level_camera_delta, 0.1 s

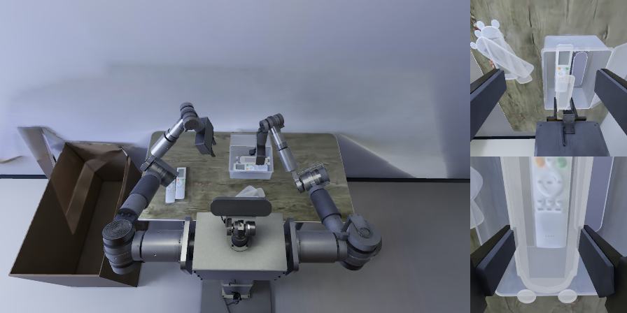R 136 1238 731, 0 100 -1, 3 1 100, 42. L -99 1074 694, 29 96 -1, 4 0 100, 61. Camera 1370, 1 86 52, 100 -1 0

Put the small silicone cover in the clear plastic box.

R490499499500499499458 L500500500500500500500
